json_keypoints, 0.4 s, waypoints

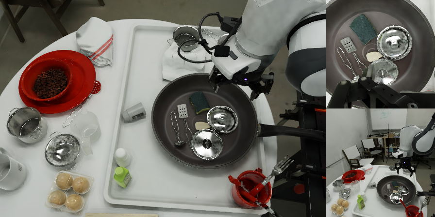R 420 -71 172, 1 0 -100, -99 12 -1, 89. Camera 557 303 785, 6 -45 -89, -99 -13 -1
{"arm": {"points": [419.2, -70.8, 292.1, 474.0, -77.3, 172.5, 366.2, -64.5, 171.7]}}

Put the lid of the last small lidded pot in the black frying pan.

{"done": true}
